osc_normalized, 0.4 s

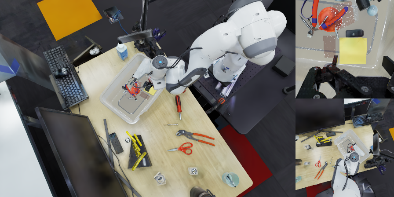R 419 -236 83, 3 -11 -99, -94 -33 0, 88. Camera 719 84 1252, -18 -22 -96, -77 64 0

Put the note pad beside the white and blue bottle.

[0.040, -0.013, -0.181, -0.002, -0.001, 0.024, -1.00]
